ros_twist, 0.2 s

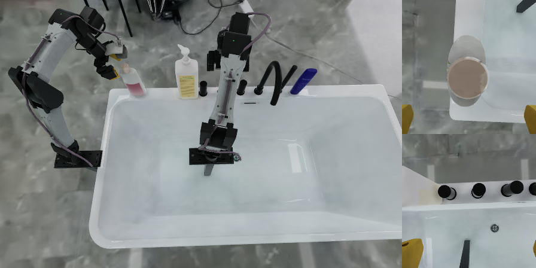R 273 -361 770, 47 -2 -88, -3 -100 1, 94. L 349 93 678, -2 -37 -93, -100 -7 5, 93. Camera -236 -241 1383, 35 -2 -94, -3 -100 1

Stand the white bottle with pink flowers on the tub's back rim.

right_twist: {linear: {x: 0.000, y: 0.000, z: 0.000}, angular: {x: 0.00, y: 0.00, z: 0.00}}
right_gripper: {position: 0.094}
left_twist: {linear: {x: -0.025, y: 0.065, z: 0.089}, angular: {x: -0.09, y: -0.01, z: 0.08}}
left_gripper: {position: 0.094}
